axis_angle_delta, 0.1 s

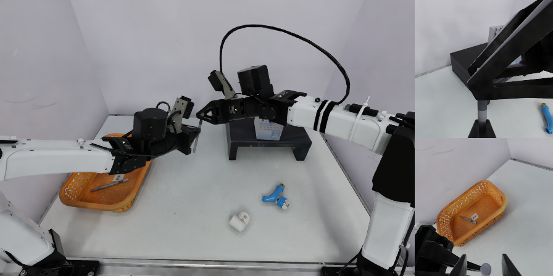R 358 31 301, 31 86 -40, 76 -48 -43, 32. L 333 49 257, 74 -62 -25, -63 -77 7, 7. Camera -169 10 668, 75 1 -66, 2 -100 1

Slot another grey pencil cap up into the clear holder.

right rotation: -0.31 -0.86 0.40 0.1; gripper: 2.7
left position: 0.0 0.0 -0.2; rotation: 0.74 0.51 -0.44 0.5; gripper: 0.0
